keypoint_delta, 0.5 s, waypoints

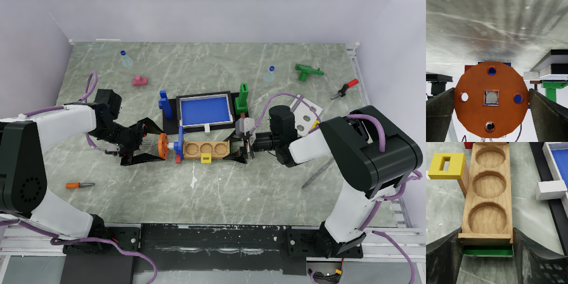R 42 696 271, -97 25 0, 0 -1 100, 52. L -162 671 270, 57 82 -2, 1 3 100, 82. Camera 720, 0 92 39, 100 0 0

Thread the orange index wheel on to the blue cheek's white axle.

R500500500500500541500500459 L511500501500499458500501541
